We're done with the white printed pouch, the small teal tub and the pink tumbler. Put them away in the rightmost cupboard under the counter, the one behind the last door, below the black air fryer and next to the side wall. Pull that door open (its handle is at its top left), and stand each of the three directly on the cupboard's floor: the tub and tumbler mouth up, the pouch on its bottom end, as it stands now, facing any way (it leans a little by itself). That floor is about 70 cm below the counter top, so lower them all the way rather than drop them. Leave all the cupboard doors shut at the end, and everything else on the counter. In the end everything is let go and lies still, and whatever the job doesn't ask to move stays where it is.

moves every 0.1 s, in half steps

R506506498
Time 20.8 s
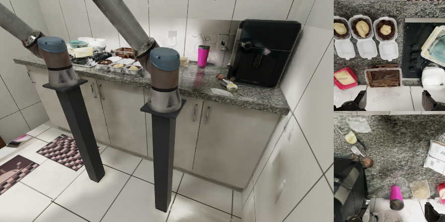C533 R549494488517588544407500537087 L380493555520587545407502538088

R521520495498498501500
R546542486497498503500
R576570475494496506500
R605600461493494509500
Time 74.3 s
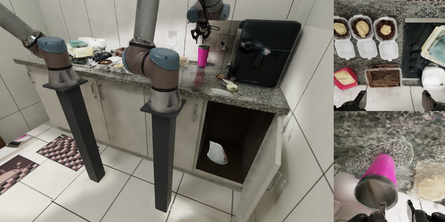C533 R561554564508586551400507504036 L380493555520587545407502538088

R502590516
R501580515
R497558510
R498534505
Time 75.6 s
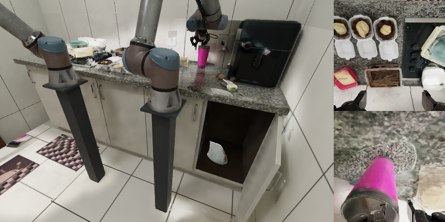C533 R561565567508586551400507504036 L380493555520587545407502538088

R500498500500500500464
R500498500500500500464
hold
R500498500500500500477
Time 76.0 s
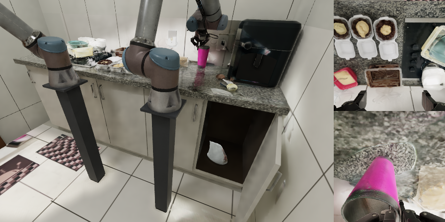C533 R561565566508586550400507504008 L380493555520587545407502538088

R500498500500500500492
R500498500500500500493
R500498500500500500493
R501482502503500501493
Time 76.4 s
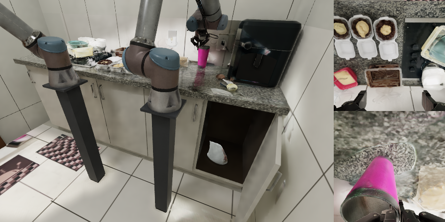C533 R561565566508586550400507504007 L380493555520587545407502538088

R501466504
R504440492
R505422479
R506408440504504501493
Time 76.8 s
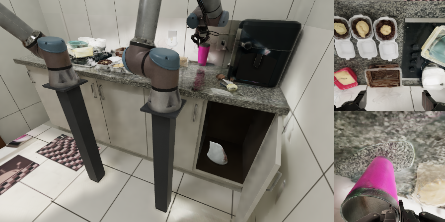C533 R561560566507586551400507504007 L380493555520587545407502538088

R506400404506508500493
R506398373506512500493
R503400353506512500493
R504400344506514500493
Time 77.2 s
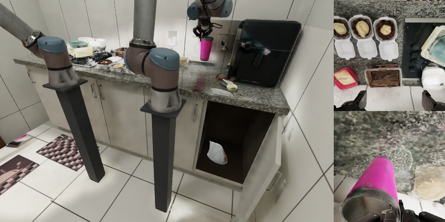C533 R562546552510584553401506508007 L380493555520587545407502538088

R501424379504510499493
R501424377506510498493
R501424372506510498493
R503416359506512500493
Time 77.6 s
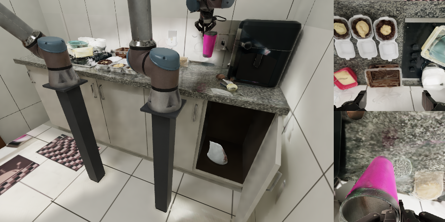C533 R563536536513583554401507512007 L380493555520587545407502538088

R503408348508512499493
R503404342508514499493
R501426379506510500493
R501426377506510500493
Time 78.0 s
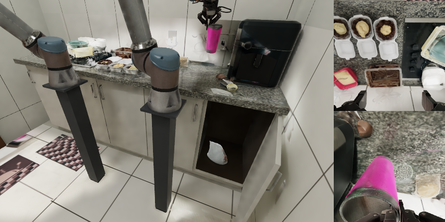C533 R563525519516581556402507518007 L380493555520587545407502538088

R502424374508510499493
R504416361508510499493
R504408350509510497493
R506404343509510497493
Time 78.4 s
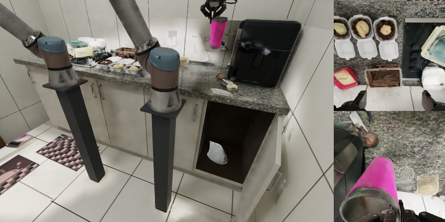C533 R564515503518580558403506522007 L380493555520587545407502538088

R504426380508508497493
R504422380509508497493
R505418377511508496493
R507410364513508495493
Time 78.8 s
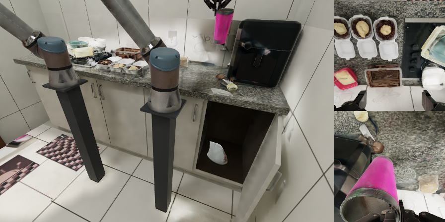C533 R564506487521577560403507525007 L380493555520587545407502538088

R509402352515508495493
R509398346515508495493
R507420383513506495493
R507420387513506495493
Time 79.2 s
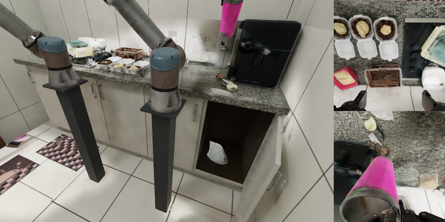C533 R566495469524574563404506528007 L380493555520587545407502538088

R509418387515504495493
R511422392515504495493
R511426399515502495493
R510444426513502495493
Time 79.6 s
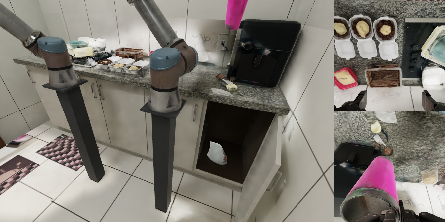C533 R567486456526570567405506530007 L380493555520587545407502538088

R506462451508502497493
R505478473
R504490486
R504496492
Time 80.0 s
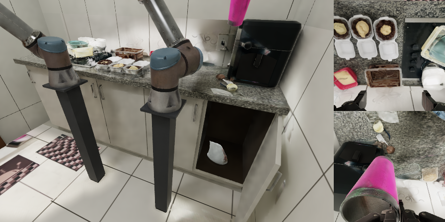C533 R567482452527568568405506531007 L380493555520587545407502538088

R502498495
hold
hold
hold
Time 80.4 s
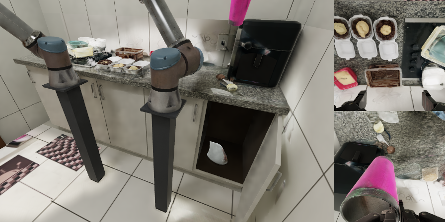C533 R567482451527568568405506531007 L380493555520587545407502538088

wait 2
R503504497
R511516483500496500493
R523536464497490499493
R538562440496484499493
R553590415492478501493
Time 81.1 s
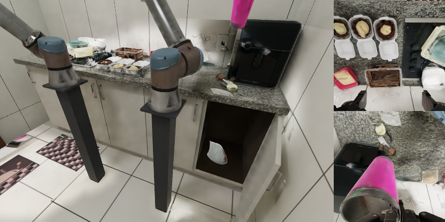C533 R569484449525568569404507529007 L380493555520587545407502538088

R563622395490472501493
R570654380488466502493
R571688371488460502493
R567722366489454504493
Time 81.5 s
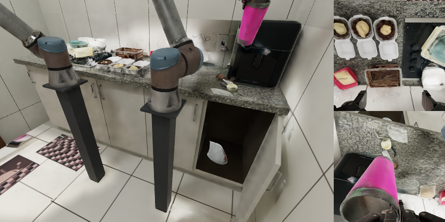C533 R578502434515572568401507515007 L380493555520587545407502538088

R549680398491462503493
R540702403491458503493
R527726410492454503493
R513762411492446503493
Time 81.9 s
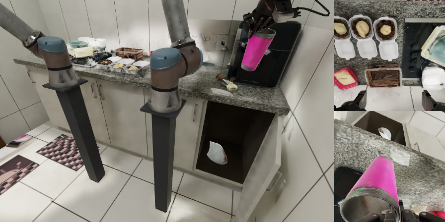C533 R584527420502575566400506496007 L380493555520587545407502538088

R504716433494456502493
R486734441497452503493
R467748454497448503493
R467698467499458503493
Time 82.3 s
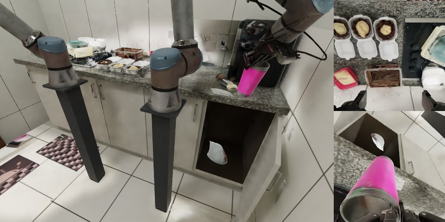C533 R584556412488576564403505476007 L380493555520587545407502538088

R449718476499452504493
R428728487501448504493
R402746499504442505493
R414694503503454503493
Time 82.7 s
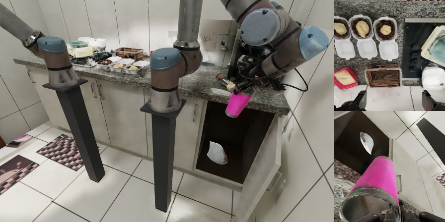C533 R577583410474576560410503457007 L380493555520587545407502538088

R397690513506452504493
R383680522508450504493
R365676531510446505493
R352668538510444505493
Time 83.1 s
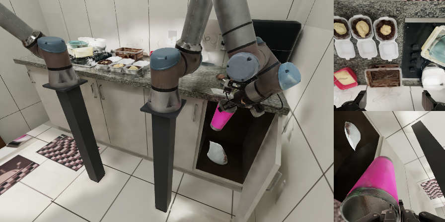C533 R566603411463574556419503441007 L380493555520587545407502538088

R347648542513446506493
R352622542513450506493
R362598541513456506493
R379574536510462505493
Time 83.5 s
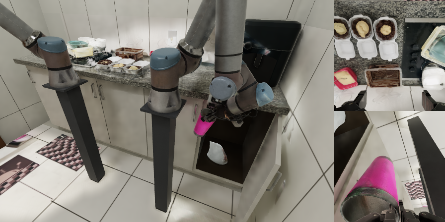C533 R546622416448570549435505424007 L380493555520587545407502538088

R400552529508470504493
R427534522507478502493
R452520515505486502493
R472510510503492501493
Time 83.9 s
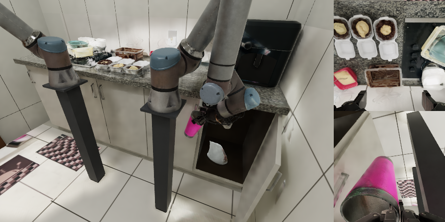C533 R537627419443568545443507418007 L380493555520587545407502538088

R485504505
R491502503
R494500502
R495500504
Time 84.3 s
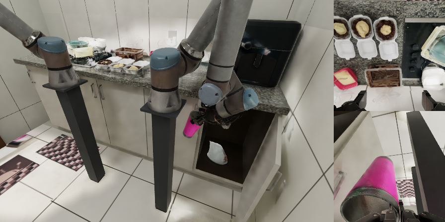C533 R536627419442568545444507417007 L380493555520587545407502538088

R497500503
hold
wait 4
R508504497
R525520493497500499493
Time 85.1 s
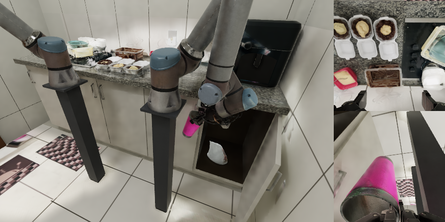C533 R535627419442568545444507417007 L380493555520587545407502538088

R552546486495500498493
R584578481492498494493
R619614481488498491493
R647652490486498490493
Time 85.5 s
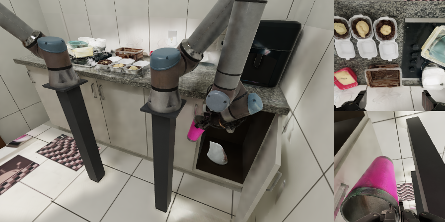C533 R544635417443570542445505417007 L380493555520587545407502538088

R670690506483498487493
R636658511488498489493
R640684531487498488493
R640710554487498488493
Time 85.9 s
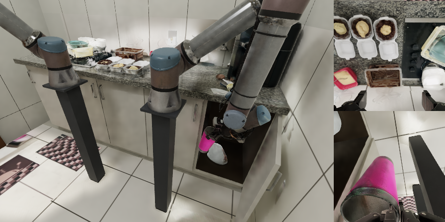C533 R562656419446575537446503416007 L380493555520587545407502538088

R608672549490498489493
R610704571491498486493
R600730596491498486493
R577688581493498487493
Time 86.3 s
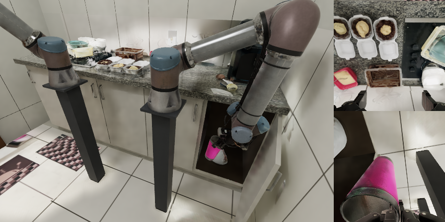C533 R576680426450579534447502415007 L380493555520587545407502538088

R567714604495498487493
R547728621495498487493
R533684599498498488493
R517698613498498488493
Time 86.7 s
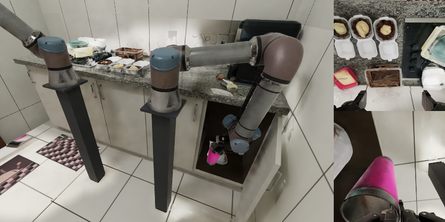C533 R582705439453583532448503415007 L380493555520587545407502538088

R497700618498498488493
R481702621500498487493
R469692617500498489493
R463664600501500491493
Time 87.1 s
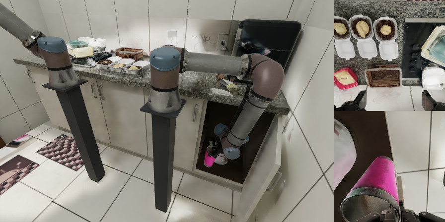C533 R581728453457585531449505414007 L380493555520587545407502538088

R467622575502500493493
R477580549
R487546528
R493524515
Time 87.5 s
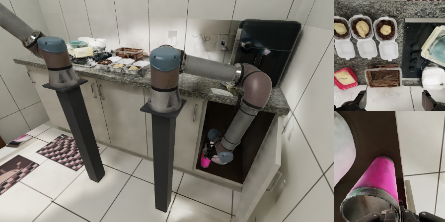C533 R578740460459586531449507414007 L380493555520587545407502538088

R498510507
R501504502
R503502501
hold
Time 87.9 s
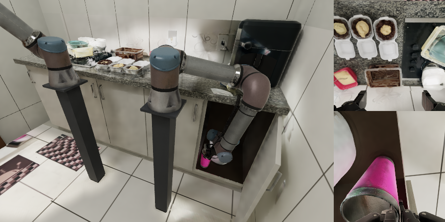C533 R577741461459586532449507414007 L380493555520587545407502538088

hold
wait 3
R499500498500500500515
R499502498500500500515
R499502498500500500515
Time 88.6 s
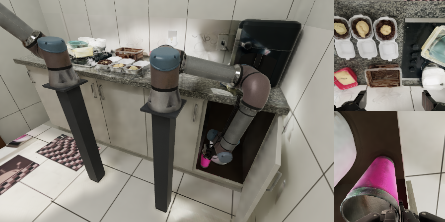C533 R578741461459586532449507414011 L380493555520587545407502538088

R499502498500500500515
R500502500500500500507
hold
hold
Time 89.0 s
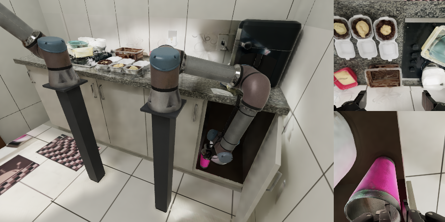C533 R578741461459586532449507414022 L380493555520587545407502538088

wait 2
R499486498
R501472496
R503438484498502501500
R510408473
R504378452496506499500
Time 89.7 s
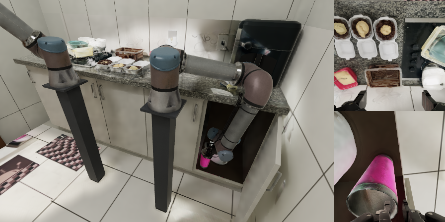C533 R577736459459586531448507415022 L380493555520587545407502538088

R500354434493510498500
R491340416490512497500
R492372431492510496500
R490368423492510496500
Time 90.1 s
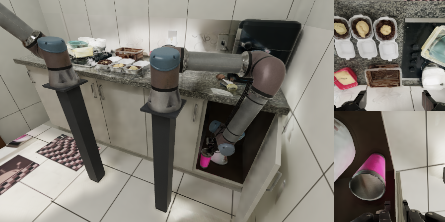C533 R577719451461587530445504417022 L380493555520587545407502538088

R486366418490510495500
R484352406488512496500
R488382424490508495500
R483376417490510495500
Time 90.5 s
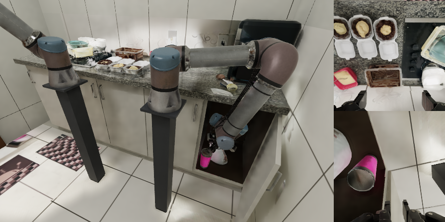C533 R575703441463589528441502419022 L380493555520587545407502538088

R481372411488508496500
R478358402488510496500
R483386421489508498500
R481378416488508496500
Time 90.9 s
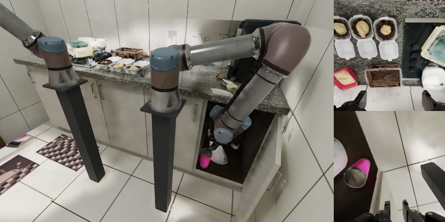C533 R572689431466590525438499421022 L380493555520587545407502538088

R477372411486508496500
R473358401483508495500
R478384421488508496500
R474376420486508496500
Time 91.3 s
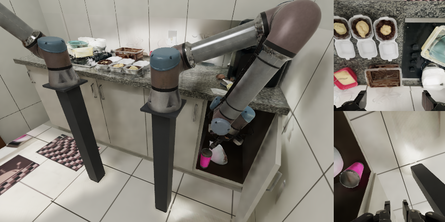C533 R570674420468592521436495423022 L380493555520587545407502538088

R471368419486508496500
R465350419483510500500
R459334419483510500500
R466370440485508501500
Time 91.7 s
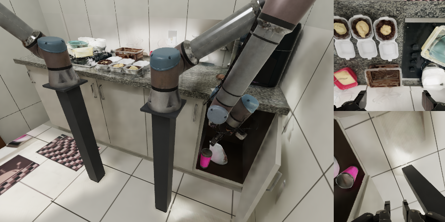C533 R566657410469594517433491426022 L380493555520587545407502538088

R461362455485510501500
R457354469486510503500
R451338494489514506514
R446324515490516508514
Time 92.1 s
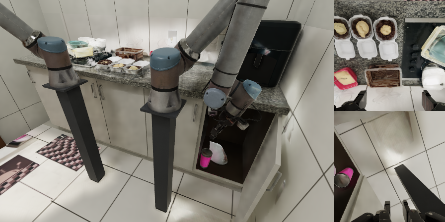C533 R562642406469594513430487429022 L380493555520587545407502538088

R456364520494512506514
R453366546496514508514
R451368566500516511500
R449362590504518511500
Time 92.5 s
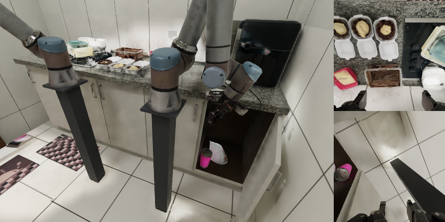C533 R556622411466593513426482435036 L380493555520587545407502538088

R446356610507520514500
R458390591508516510500
R458392602510516511500
R458392610512518511500
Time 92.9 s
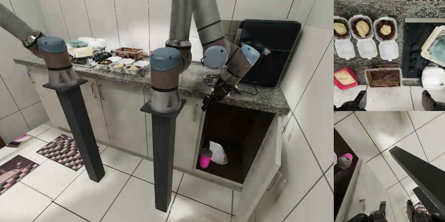C533 R551607423462591519423480440036 L380493555520587545407502538088

R456386626515520514500
R465410604512516511500
R461406611515516512500
R460404620517518511500
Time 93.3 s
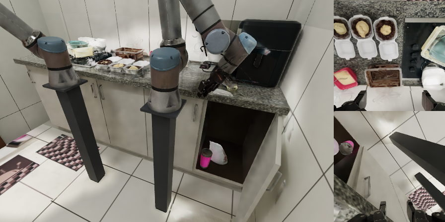C533 R546596436459587527419480444036 L380493555520587545407502538088

R456394634519520512500
R464416608516516509500
R462412615519518510500
R459408623520518510500
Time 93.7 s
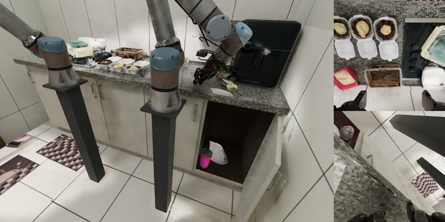C533 R541585450458583536416480449036 L380493555520587545407502538088

R456400639523520511500
R463418611520516510500
R461414618520518510500
R459410625523518511500
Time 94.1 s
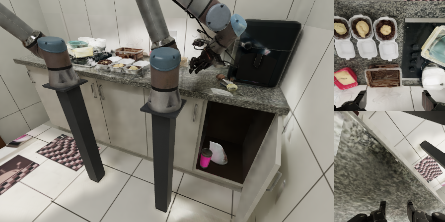C533 R537574465457577547414480454036 L380493555520587545407502538088

R454400639527520510500
R450392652529522511500
R459414618524518508500
R458412621526518508500
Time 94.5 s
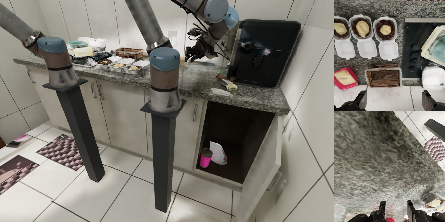C533 R531563482459570558411481459036 L380493555520587545407502538088

R455410624526518508500
R451400638531520508500
R461420611525516506500
R457414617528518507500
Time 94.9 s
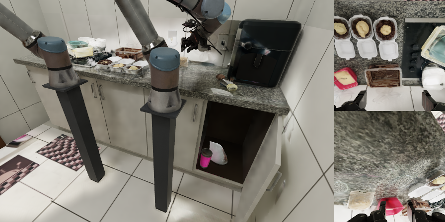C533 R527552496462562569408483464036 L380493555520587545407502538088

R452410623530518506500
R446400636532520508500
R456420609527516505500
R450412615530516506500
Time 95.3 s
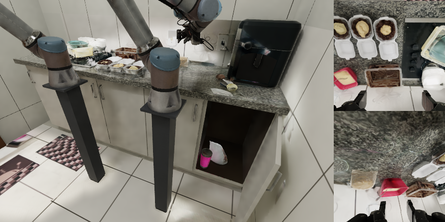C533 R522542511467553578406485470036 L380493555520587545407502538088

R452416610529516505500
R455426594525514506500
R454424597525514506500
R457436581523510505500
